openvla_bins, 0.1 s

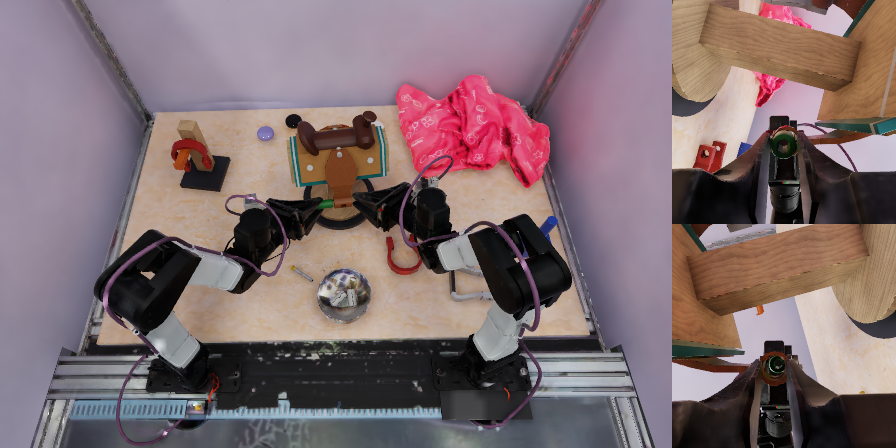R 56 -58 970, -67 -51 54, 6 69 72, 21. L -46 -44 971, 51 -63 58, -7 -70 -71, 19. Camera 951, -3 -49 -87

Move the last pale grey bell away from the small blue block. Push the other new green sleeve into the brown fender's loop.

128 128 128 128 128 128 60 128 127 127 129 129 128 20
